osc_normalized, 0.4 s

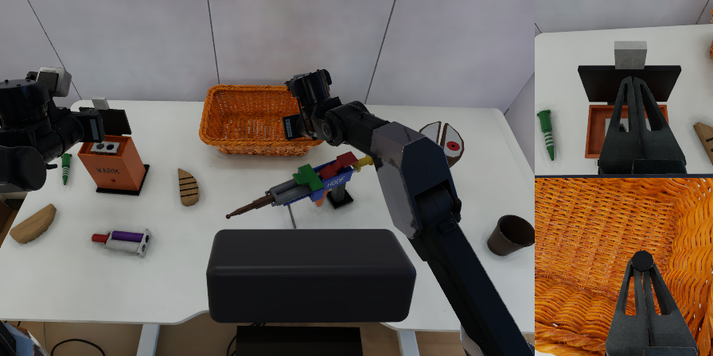R 575 -45 80, 70 20 -69, 28 -96 0, 5. L 472 364 204, 90 -7 -43, -8 -100 -1, 4. Camera -39 20 694, 59 1 -80, 1 -100 0

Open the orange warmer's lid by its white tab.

[0.018, 0.011, -0.067, -0.005, 0.013, -0.005, 0.50, 0.008, -0.004, 0.011, 0.005, -0.015, 0.002, 0.93]
